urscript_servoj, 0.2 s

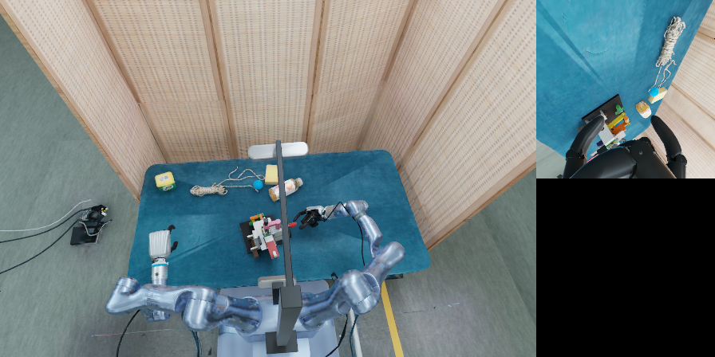R joints 36 -99 85 -65 -98 -64 40, 392 -122 120, -23 97 0, 69 16 -71, 88, tips -41 82 131, -51 152 137, -52 87 95, -55 85 65, -70 83 53. L joints -15 -72 11 -93 74 107 9, 332 409 206, 53 -50 -69, 82 7 57, 51, tips 25 94 124, 45 132 141, 38 76 82, 48 74 63, 62 70 51. Camera -181 36 1406, 54 -2 -84, -6 -100 -1
servoj([0.6220, -1.7267, 1.4828, -1.1305, -1.7121, -1.1091, 0.7036]) # right
rq_move(17) # right
set_thumb([-0.041, 0.082, 0.131]) # right
set_index([-0.051, 0.152, 0.137]) # right
set_middle([-0.052, 0.087, 0.095]) # right
set_ring([-0.055, 0.085, 0.065]) # right
set_little([-0.070, 0.083, 0.053]) # right
servoj([-0.2572, -1.2613, 0.1945, -1.6247, 1.2842, 1.8611, 0.1623]) # left
rq_move(119) # left
set_thumb([0.025, 0.094, 0.124]) # left
set_index([0.045, 0.132, 0.141]) # left
set_middle([0.038, 0.076, 0.082]) # left
set_ring([0.048, 0.074, 0.063]) # left
set_little([0.062, 0.070, 0.051]) # left

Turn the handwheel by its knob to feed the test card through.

servoj([0.6216, -1.7338, 1.4731, -1.1537, -1.7276, -1.1020, 0.7308]) # right
rq_move(0) # right
set_thumb([-0.041, 0.083, 0.131]) # right
rq_move(115) # left
set_thumb([0.024, 0.095, 0.124]) # left
set_index([0.045, 0.132, 0.140]) # left
